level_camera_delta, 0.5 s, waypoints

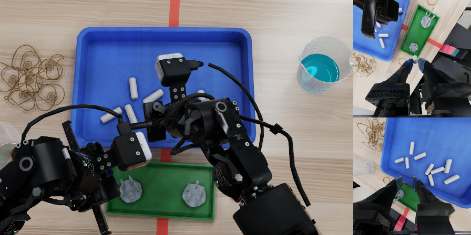R -36 808 275, -42 85 32, 90 33 29, 20. L -99 753 153, 28 95 11, 37 0 -93, 12. Camera 900, 0 95 32, 100 0 0

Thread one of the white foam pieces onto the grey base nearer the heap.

R494505507507492491499 L502515498500501499496
